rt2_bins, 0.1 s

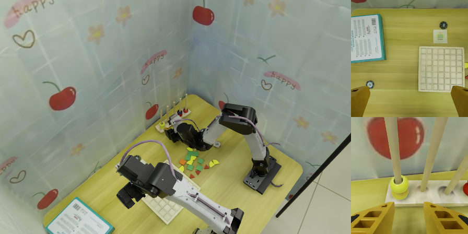R 467 -120 60, 91 -16 -37, -17 -99 2, 32. L 272 271 320, 49 0 -87, -2 -100 -1, 94. Camera -75 471 1211, 39 -46 -80, -76 -65 0

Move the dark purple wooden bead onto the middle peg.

0 124 114 127 128 128 128 168 128 128 128 128 128 128 0
